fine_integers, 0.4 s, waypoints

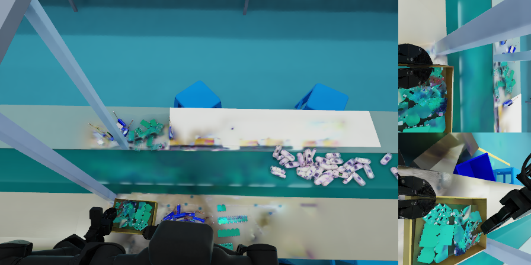R 136 217 144, 5 73 -68, 100 -6 1, 3. L 242 401 143, 66 -3 -75, -4 -100 1, 4. Camera 58 -38 1457, 44 0 -90, 1 -100 1
13573,21676,14435,-17878,-16947,-7920,315,24226,40057,14284,29212,-565,10970,365

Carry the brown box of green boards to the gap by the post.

10754,24861,10238,-17368,-17346,-7506,0,20450,43786,9829,29473,-51,10725,0
